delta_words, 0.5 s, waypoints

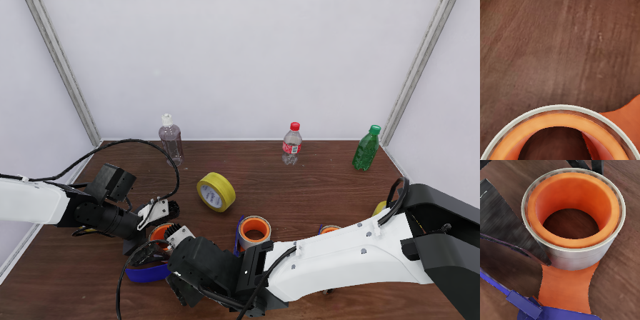R -116 524 272, -55 65 52, 68 0 73, 66. L -186 538 347, 60 78 16, 27 -1 -96, 93. Camera 575, 0 63 77, 100 0 0

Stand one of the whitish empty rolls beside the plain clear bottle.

R down 1 tipleft 1 open 1 L right 1 up 1 away 2 tipaway 0
